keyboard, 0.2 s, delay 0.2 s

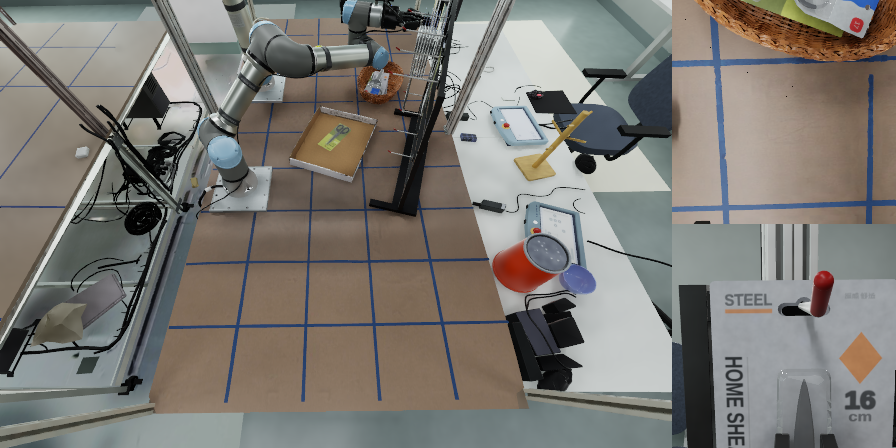R 342 521 1167, 96 0 -27, -27 1 -96, 16. L 26 643 1484, 0 100 0, 1 0 -100, 87. Camera 997, -1 87 48, 100 1 0

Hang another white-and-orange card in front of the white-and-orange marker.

R> a1 f2 e1 z16
